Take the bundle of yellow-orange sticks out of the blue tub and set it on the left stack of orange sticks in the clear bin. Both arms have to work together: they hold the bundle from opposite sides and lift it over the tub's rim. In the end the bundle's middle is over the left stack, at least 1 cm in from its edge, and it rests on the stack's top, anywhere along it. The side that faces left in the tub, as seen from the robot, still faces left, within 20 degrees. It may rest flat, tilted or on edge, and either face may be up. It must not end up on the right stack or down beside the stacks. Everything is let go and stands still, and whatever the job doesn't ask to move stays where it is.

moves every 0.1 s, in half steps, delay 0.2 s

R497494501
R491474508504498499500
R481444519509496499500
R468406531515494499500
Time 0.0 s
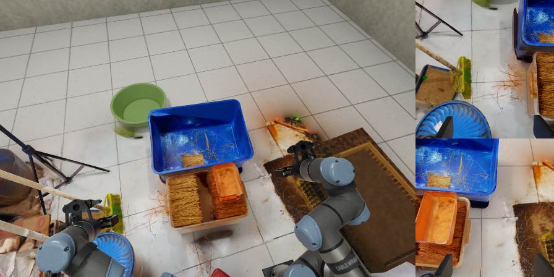C557 R572711350489588546596498528088 L397713299485588546597503526087

R454366541522492497500
R441326547528490497500
R429288552534490499500
R419256552540488501500
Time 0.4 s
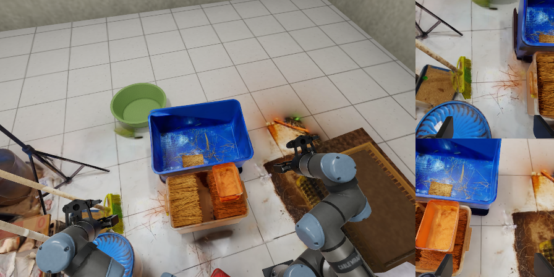C557 R568699354488585552595495530088 L397713299485588546597503526087

R436304539531492502500
R429282535535490504500
R425262527538490507500
R440306520530492506500
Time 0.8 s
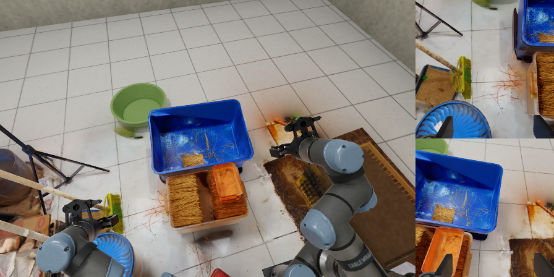C557 R560673359485576563594490533088 L397713299485588546597503526087

R433276515535492508500
R432254506538492511500
R446300503532494511500
R444272496535494514500
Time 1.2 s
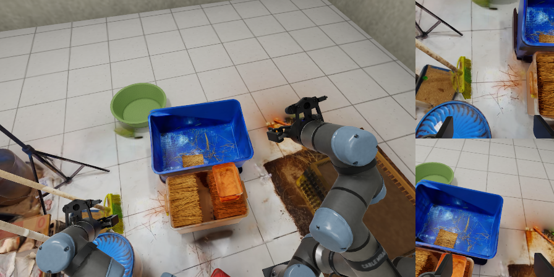C557 R551647362481566573593488535088 L397713299485588546597503526087

R448256486538494517500
R449228476541494523500
R463284479533494520500
R471280473532494524500
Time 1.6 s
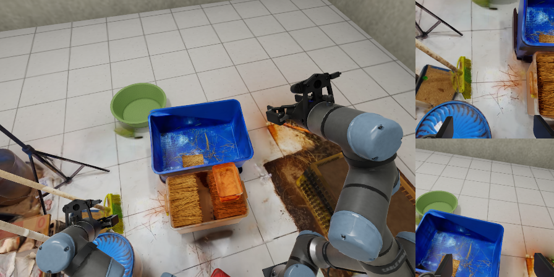C557 R545619361475552582593488536088 L397713299485588546597503526087

R481282468531494528500
R492274463531496532500
R502276458533496534500
R514290458529498538500
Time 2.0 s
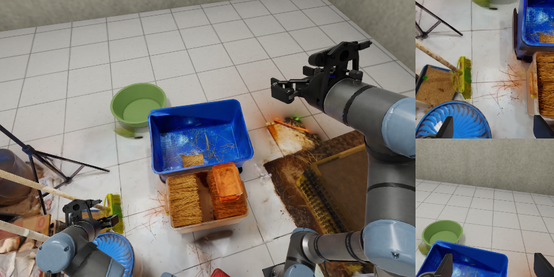C557 R541591358468538587593492537088 L397713299485588546597503526087

R526314460525498538500
R535340466521498537500
R539366473517498536500
R541392478514498532500
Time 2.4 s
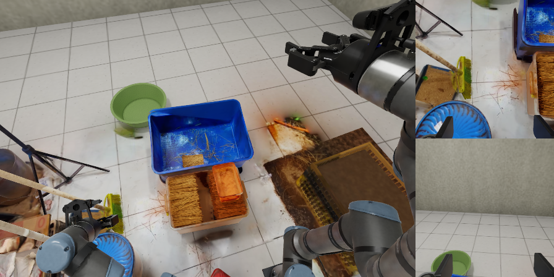C557 R542566353463521590593502538088 L397713299485588546597503526087

R539416484509500530500
R536436489506500525500
R530454493504500520500
R522470497503500516500
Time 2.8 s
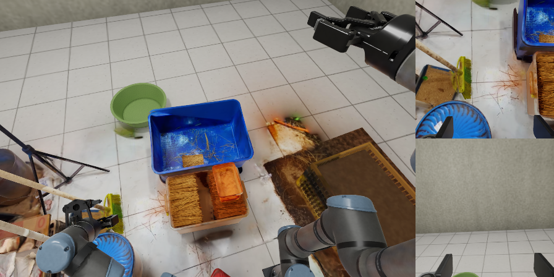C557 R547553350460511591591512539088 L397713299485588546597503526087

R515482499501500509500
R509490499
R504496499
hold
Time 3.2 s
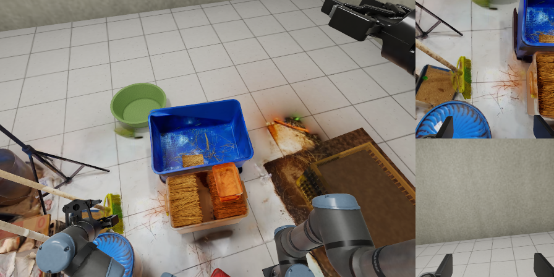C557 R550550350460508591591517539088 L397713299485588546597503526087

hold
hold
R510496501501500504500
R535486502500500513500
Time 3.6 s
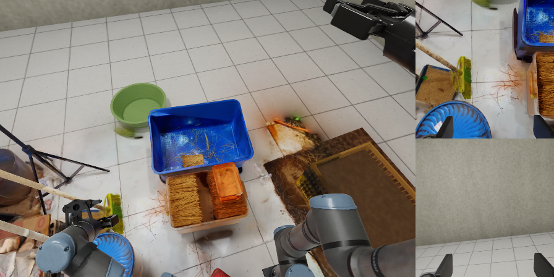C557 R550550350460508591591517539088 L397713299485588546597503526087

R576474507499500527500
R624466520497502546500
R675468545491502563500
R717488583482504578500
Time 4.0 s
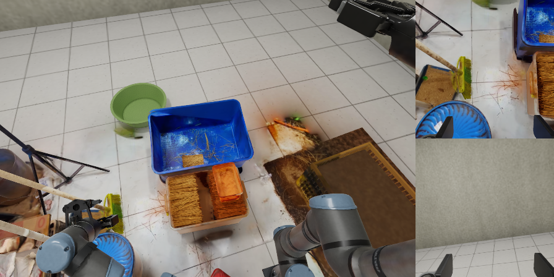C557 R555548350459505591589523539088 L397713299485588546597503526087

R742524632469504591500
R694534620471504572500
R691578665459502577500
R672632714446502577500
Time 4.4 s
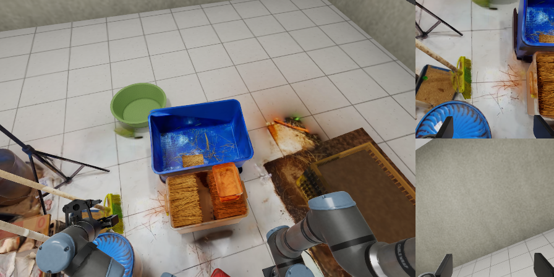C557 R581546360460499592577554534088 L397713299485588546597503526087

R630620680454500560500
R608676726438500563500
R566644671451500544500
R542700709437498548500
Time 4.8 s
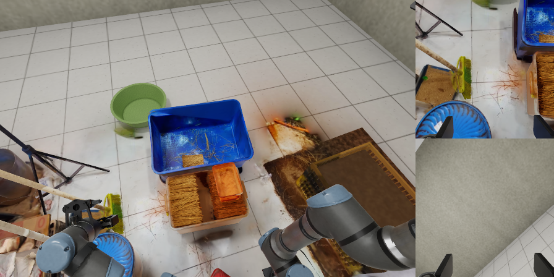C557 R600558381460504592558579521088 L397713299485588546597503526087

R521660660450498534500
R494718695435496535500
R487674648449496525500
R455728673434494526500
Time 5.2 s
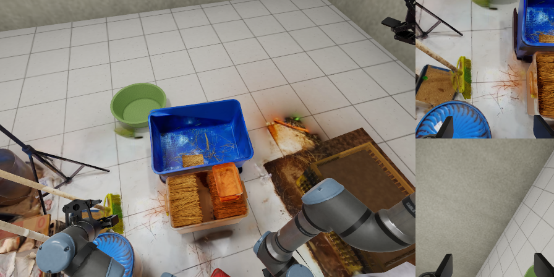C557 R605579404458518589543590502088 L397713299485588546597503526087

R458678629449496518500
R427724644437494516500
R438672606454494512500
R414706610444494510500
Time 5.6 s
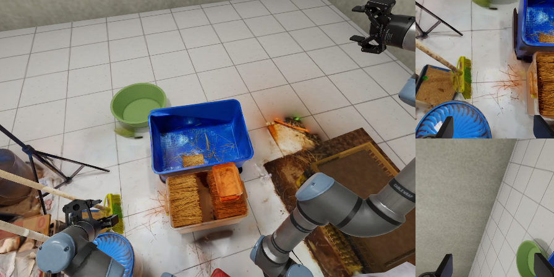C557 R601603422453534582534592481088 L397713299485588546597503526087

R399716603442492508500
R416674579454494505500
R416666566457492502500
R433628547466494501500
